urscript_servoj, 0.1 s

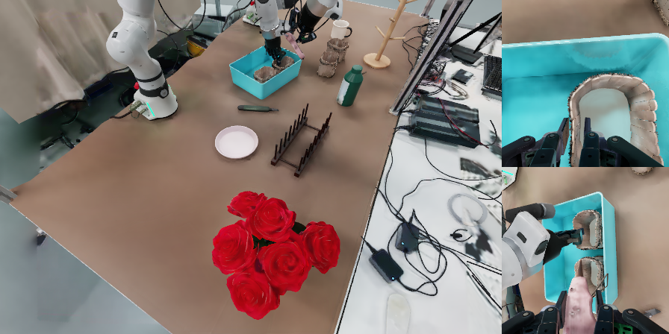R joints 21 28 6 -81 24 88 -48, 483 -150 294, -49 25 -84, 81 -24 -54, 34. L joints -66 39 5 -92 11 118 -138, 354 3 76, 10 30 -95, 94 -33 -1, 20. Camera 826 -1098 776, -30 50 -81, 87 49 -2
servoj([0.3718, 0.4823, 0.1124, -1.4187, 0.4158, 1.5402, -0.8296]) # right
rq_move(157) # right
servoj([-1.1542, 0.6770, 0.0843, -1.6129, 0.1911, 2.0509, -2.4112]) # left
rq_move(198) # left

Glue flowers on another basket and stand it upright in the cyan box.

rq_move(254) # right
servoj([-1.1549, 0.6727, 0.0843, -1.6207, 0.1926, 2.0575, -2.4150]) # left
rq_move(197) # left
